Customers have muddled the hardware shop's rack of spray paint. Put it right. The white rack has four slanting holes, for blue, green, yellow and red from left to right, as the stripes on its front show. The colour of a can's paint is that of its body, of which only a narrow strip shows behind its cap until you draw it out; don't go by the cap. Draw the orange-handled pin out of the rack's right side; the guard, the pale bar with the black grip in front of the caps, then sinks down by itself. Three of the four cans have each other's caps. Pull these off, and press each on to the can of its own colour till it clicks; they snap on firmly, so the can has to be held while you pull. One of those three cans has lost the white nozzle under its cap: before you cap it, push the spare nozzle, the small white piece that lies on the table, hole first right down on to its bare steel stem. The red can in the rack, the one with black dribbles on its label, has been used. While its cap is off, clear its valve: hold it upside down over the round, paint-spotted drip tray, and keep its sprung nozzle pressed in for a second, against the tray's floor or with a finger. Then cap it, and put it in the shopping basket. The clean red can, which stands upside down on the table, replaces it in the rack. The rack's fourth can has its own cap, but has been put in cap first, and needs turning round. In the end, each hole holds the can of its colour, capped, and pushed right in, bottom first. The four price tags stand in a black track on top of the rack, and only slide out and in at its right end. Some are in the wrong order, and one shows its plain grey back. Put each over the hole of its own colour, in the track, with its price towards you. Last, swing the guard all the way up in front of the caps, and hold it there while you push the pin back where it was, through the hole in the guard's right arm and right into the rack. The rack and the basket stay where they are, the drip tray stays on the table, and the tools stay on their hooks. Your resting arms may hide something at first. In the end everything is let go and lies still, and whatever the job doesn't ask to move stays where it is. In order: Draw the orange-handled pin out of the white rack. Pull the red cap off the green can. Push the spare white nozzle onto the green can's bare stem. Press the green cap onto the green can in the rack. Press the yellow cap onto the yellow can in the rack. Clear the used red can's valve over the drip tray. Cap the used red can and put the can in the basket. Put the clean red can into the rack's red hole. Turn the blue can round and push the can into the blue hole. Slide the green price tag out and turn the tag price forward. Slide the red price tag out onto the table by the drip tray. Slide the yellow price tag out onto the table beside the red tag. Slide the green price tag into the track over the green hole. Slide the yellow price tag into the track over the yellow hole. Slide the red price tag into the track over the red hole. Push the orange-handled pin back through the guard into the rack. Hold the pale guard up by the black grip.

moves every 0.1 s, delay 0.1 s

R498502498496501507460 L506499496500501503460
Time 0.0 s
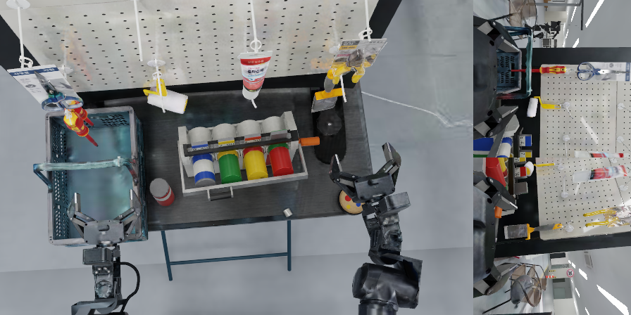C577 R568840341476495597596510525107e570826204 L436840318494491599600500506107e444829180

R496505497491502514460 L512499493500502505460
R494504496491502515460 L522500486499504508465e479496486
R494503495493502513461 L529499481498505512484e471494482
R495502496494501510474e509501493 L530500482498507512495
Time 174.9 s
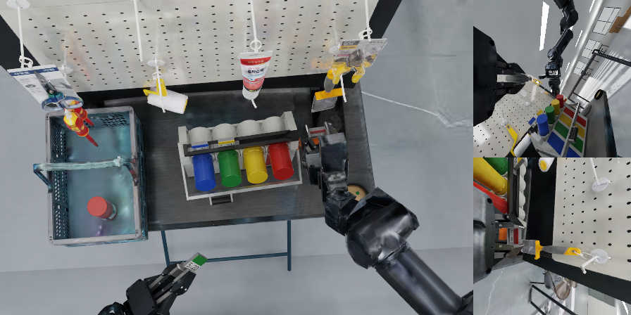C577 R548841345488550586599498515034e603800230 L482832272576475560455547576014e431823157

R510508462499500501500
R508507476e512506480
R506514479e507508481
R504520475
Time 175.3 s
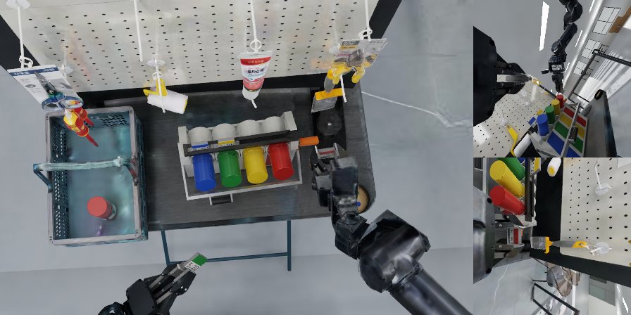C577 R552842335488550586599499514034e611802221 L482832272576475560455547576014e431823157

R503525471
R503530477
R501535481
R501539482
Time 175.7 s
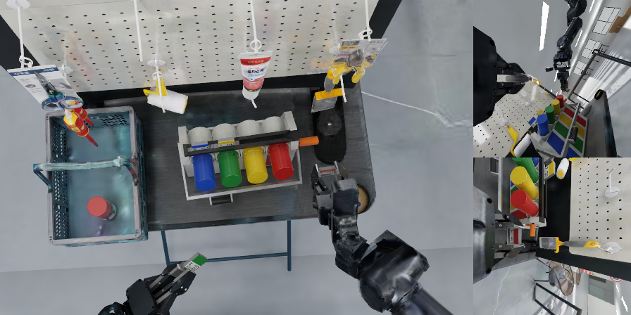C577 R553851326488549586599499514034e612805215 L482832272576475560455547576014e431823157

R499527487
R499527490
R499531493
R499541489
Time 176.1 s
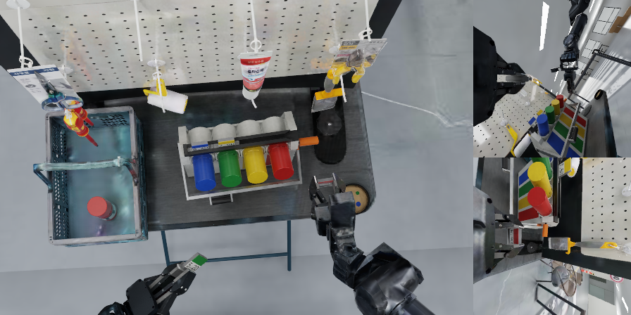C577 R553862322488549586599499514034e611808212 L482832272576475560455547576014e431823157

R499527491
R499527494
R500531497
R499540494
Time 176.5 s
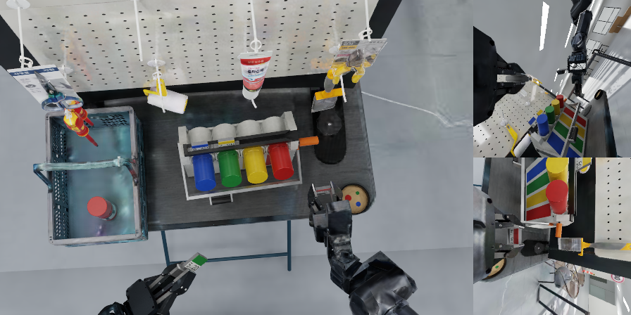C577 R553874320488549586599499514034e607812210 L482832272576475560455547576014e431823157

R498527495
R498526497e483511497
R499531500
R499528497
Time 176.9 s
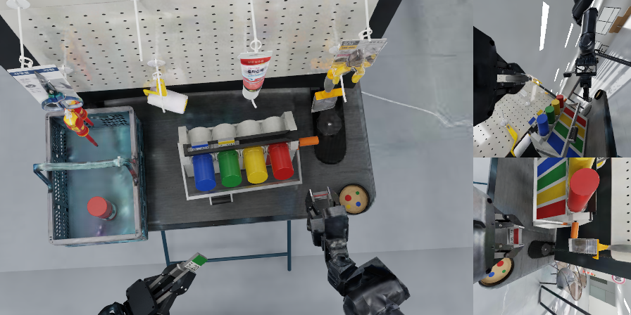C577 R553886320488549586599499515034e601816209 L482832272576475560455547576014e431823157

R498519497
R499515500
R500510499499500501520
R498503500499500501520
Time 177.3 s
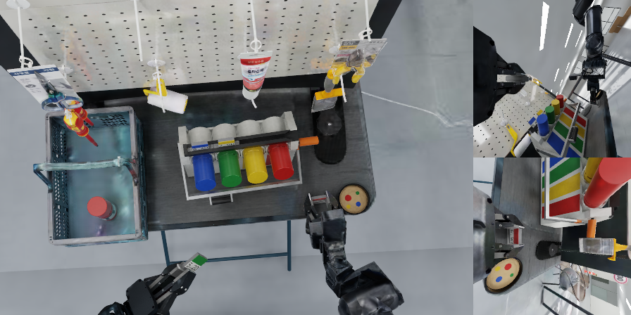C577 R553894319488550586599499515037e595818210 L482832272576475560455547576014e431823157

R500500500500500500514
hold
hold
hold
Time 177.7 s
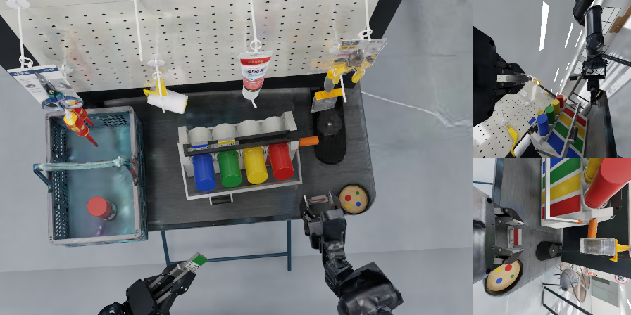C577 R553894319487550586599500515053e595819210 L482832272576475560455547576014e431823157

hold
R501497494
R502494488
R501485479
R500478472
R491466481
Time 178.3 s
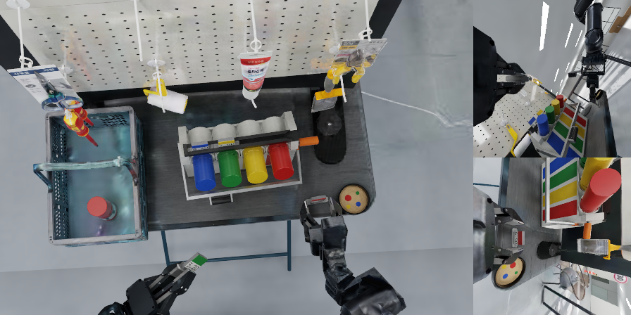C577 R553890313488550586599500514053e600817206 L482832272576475560455547576014e431823157

R483458492
R475448502
R473446505e502497505
R472444506e498499507
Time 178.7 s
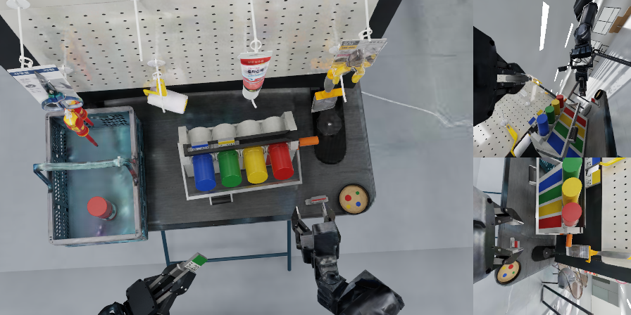C577 R545874309488551585599499514053e606814205 L482832272576475560455547576014e431823157

R470445506
R468446507
R468445509
R464452514
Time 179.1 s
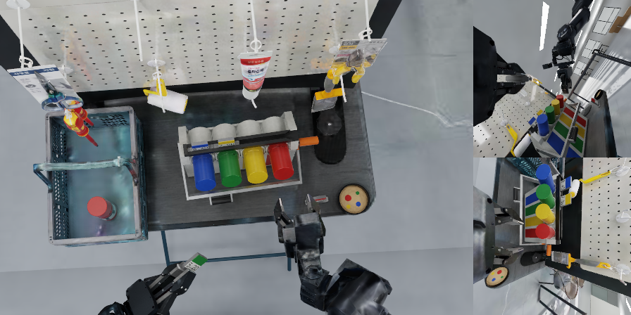C577 R536856311489552585599499514053e605814208 L482832272576475560455547576014e431823157

R460460519
R461471522
R464481522
R466486521
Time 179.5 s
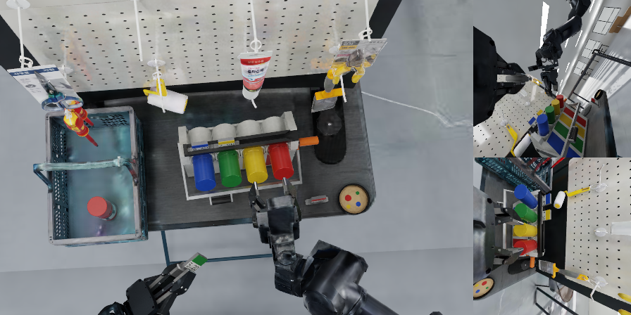C577 R521841318488551585599499514053e594814219 L482832272576475560455547576014e431823157

R477490513
R480491512
R481494513
R480492513
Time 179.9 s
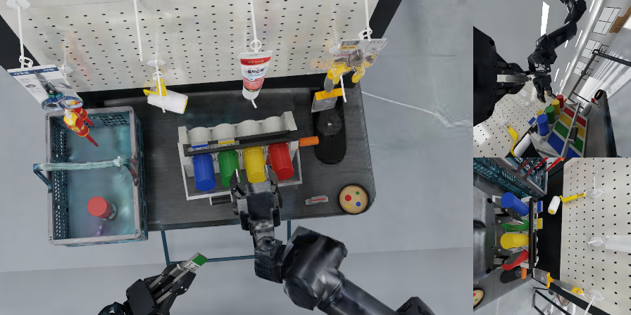C577 R512838323488551585599499514053e585813226 L482832272576475560455547576014e431823157

R483493511
R487495508
R489496506
R491496505
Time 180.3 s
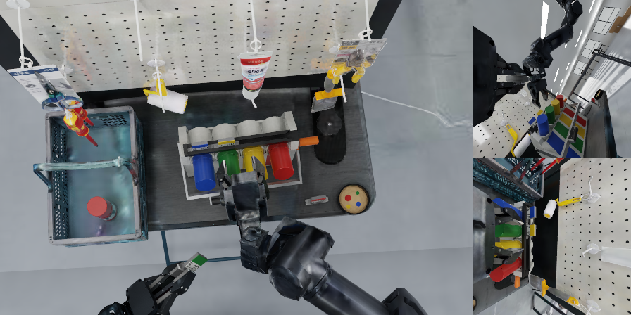C577 R506836327488550586599500514053e579812230 L482832272576475560455547576014e431823157

R492497504
R493497504
R493498504e499492510
R493498505e500491511
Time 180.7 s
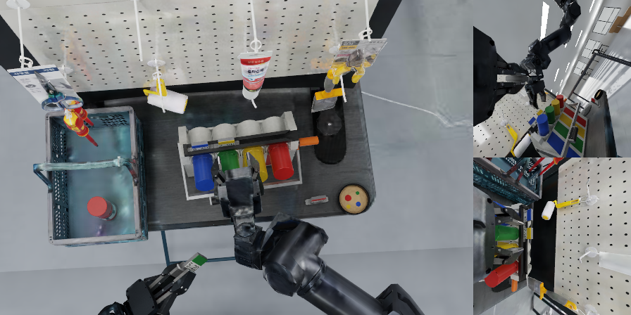C577 R503835329487551585599500514053e576811231 L482832272576475560455547576014e431823157

R498497505
R500497503
hold
hold
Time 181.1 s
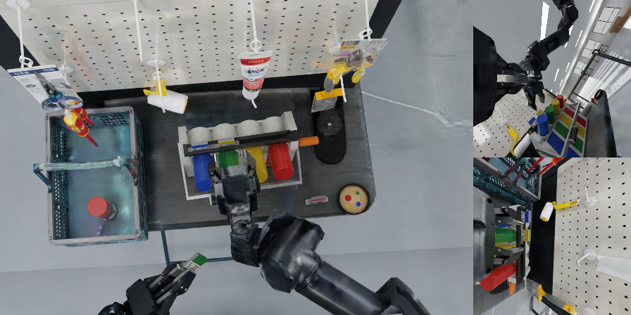C577 R502835330488550586599500515053e576809234 L482832272576475560455547576014e431823157

hold
R499503504
R498505509
R498507513
R497507514500501499500
R498506513
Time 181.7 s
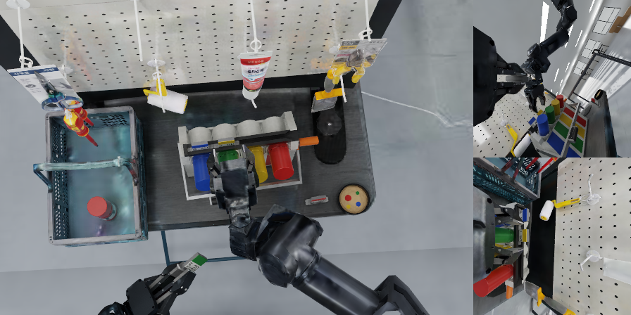C577 R501837334488551585599499514053e574808235 L482832272576475560455547576014e431823157

R497503510e498491510
R498502508e501491509
R502501508
R501502508
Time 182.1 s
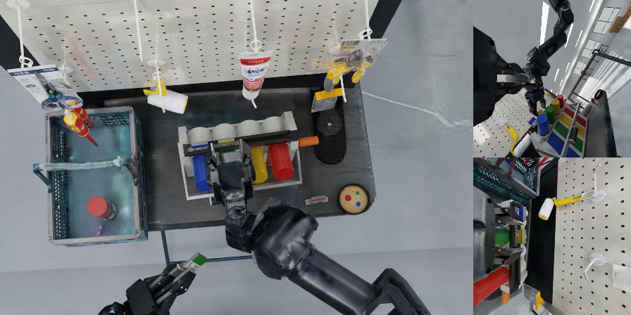C577 R500839337489551585599499514053e572806238 L482832272576475560455547576014e431823157

R500503507
R498503506
R499502506
R499501503501500499495e501494505
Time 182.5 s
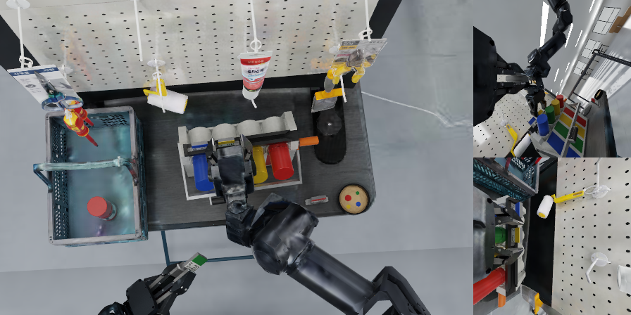C577 R500841340489551585599499514053e571805239 L482832272576475560455547576014e431823157

R500499501501500499495e503495504
R502499501500500499495
R502499502500500500495
R501499501500500500495
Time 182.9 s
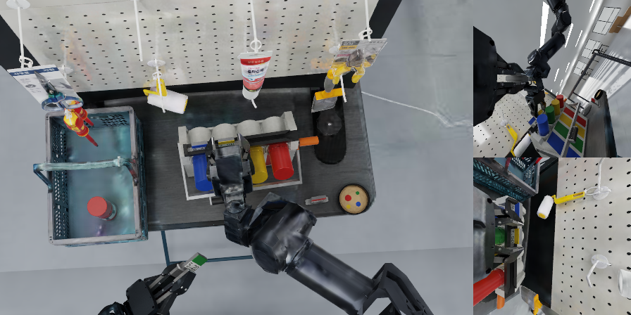C577 R500841340489550586599498514049e571804240 L482832272576475560455547576014e431823157

R502499501500500500495
R502500501500500500495
R501500501500500500495
R501499501500500500495
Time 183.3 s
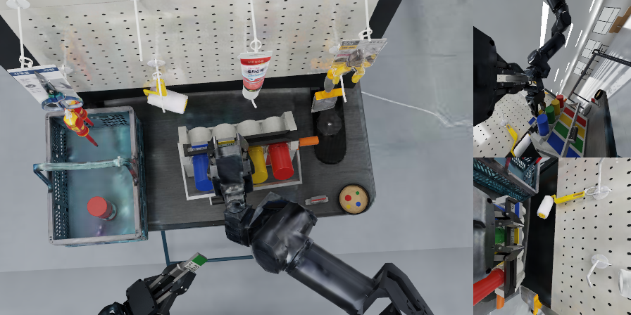C577 R500841340489551586599498514042e571803240 L482832272576475560455547576014e431823157

R501499501500500500495
R501499500500500500495
R501500500500500501495
R501500500500500501495
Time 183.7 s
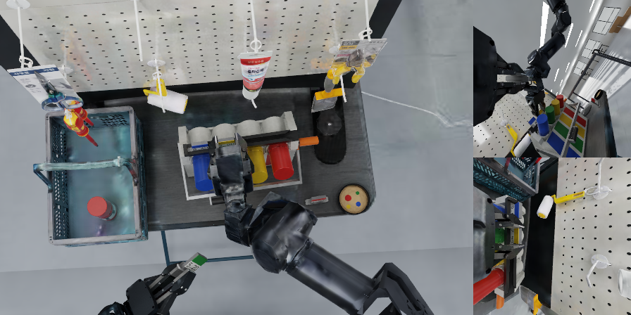C577 R500841340489550586599498514036e571803240 L482832272576475560455547576014e431823157

R501500500500500500495
R501500500500500500495
R501500500500500500495
R501500500500500500508
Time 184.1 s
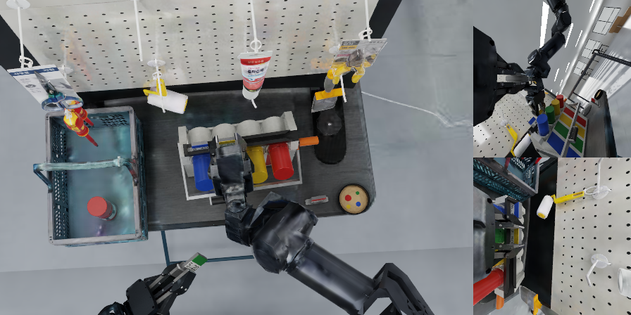C577 R500841340489550586599498514034e572803240 L482832272576475560455547576014e431823157

hold
hold
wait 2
R504500501
R509500501
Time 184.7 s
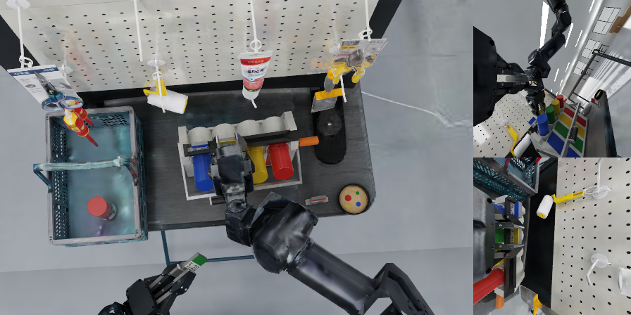C577 R500841340489550586599498514034e572803240 L482832272576475560455547576014e431823157

R520500503
R528501504
R535501505
R536501505
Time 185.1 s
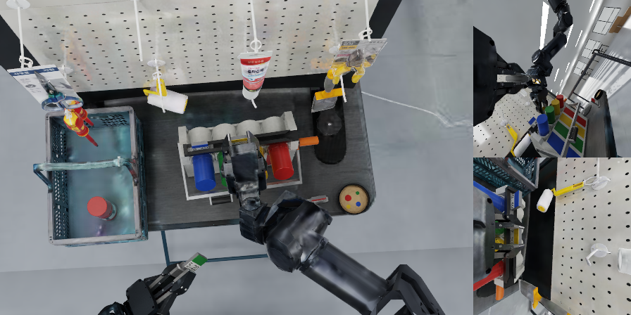C577 R508841342488550586599499515034e578803239 L482832272576475560455547576014e431823157

R536501505
R536501505
R536501505
R537501505
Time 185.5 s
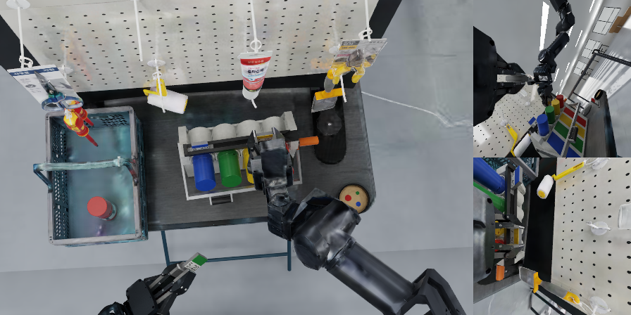C577 R521841344488550586599499515034e588802237 L482832272576475560455547576014e431823157

R537500505
R537501505
R537501504
R537501504
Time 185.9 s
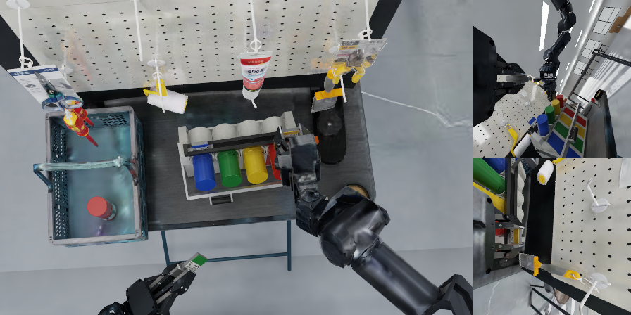C577 R535841346488550586599499515034e596800235 L482832272576475560455547576014e431823157

R536501502
R534501499
R525503484
R516504471
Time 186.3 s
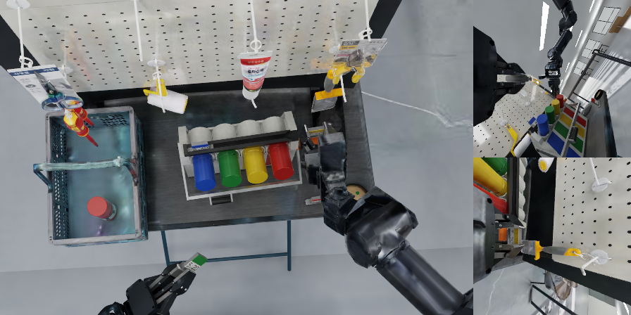C577 R547841346488550586599499515034e603798232 L482832272576475560455547576014e431823157

R510506466499500501500
R506511466
R502514465e512509474
R498517466e509510476
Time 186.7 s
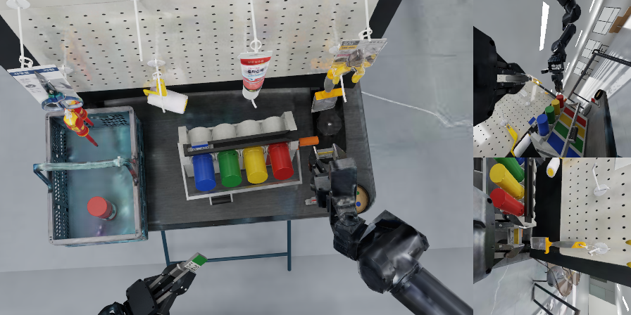C577 R551842333488550586599499514034e612799223 L482832272576475560455547576014e431823157

R492522470
R488525473
R483528473
R488518483
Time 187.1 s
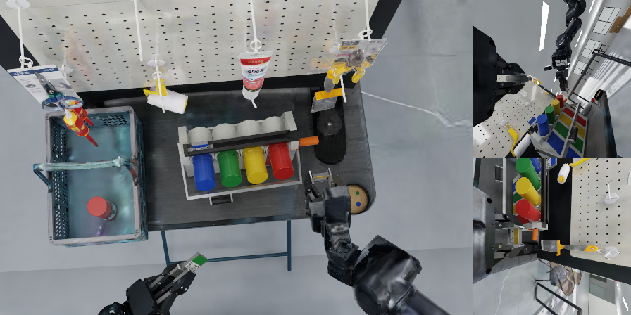C577 R548850322489550586599499514034e613803216 L482832272576475560455547576014e431823157

R487520488
R485524490
R482533485
R482535490
